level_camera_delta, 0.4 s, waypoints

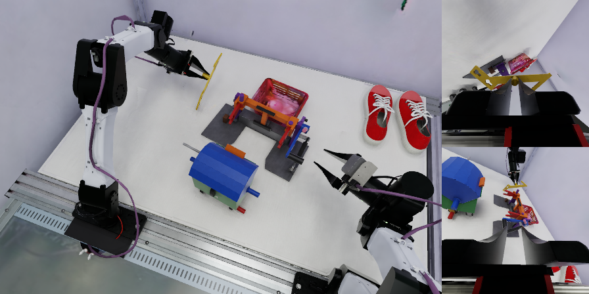R 252 622 356, -72 1 70, 60 -49 63, 35. L -51 696 709, 69 72 11, 42 -51 75, 15. Camera 800, 1 85 53, 100 -1 0

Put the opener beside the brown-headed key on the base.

R500500500500500500501 L565481501509526466485
